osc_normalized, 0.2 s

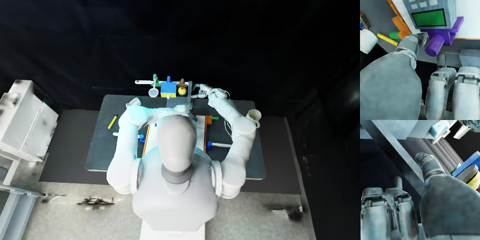R 648 -95 152, 7 69 -72, -99 11 1, 45, tips -51 -70 200, -47 -126 201, -24 -78 97, -3 -79 92, 16 -86 81. L 516 -97 85, -1 -39 -92, 97 23 -11, 33, tips -46 77 195, -45 119 195, -24 80 99, -4 81 93, 14 86 82. Camera -173 -13 1281, 47 1 -88, 2 -100 1

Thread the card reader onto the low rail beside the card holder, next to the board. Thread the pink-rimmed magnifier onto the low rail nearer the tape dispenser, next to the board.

[-0.216, -0.049, -0.060, -0.134, 0.053, -0.070, 0.10, 0.000, 0.000, 0.000, 0.000, 0.000, 0.000, 0.000, 0.000, 0.000, 0.000, 0.000, 0.000, 0.000, 0.000, 0.000, -0.009, 0.133, 0.135, -0.050, -0.050, -0.008, 0.24, 0.000, 0.000, 0.000, 0.000, 0.000, 0.000, 0.000, 0.000, 0.000, 0.000, 0.000, 0.000, 0.000, 0.000, 0.000]
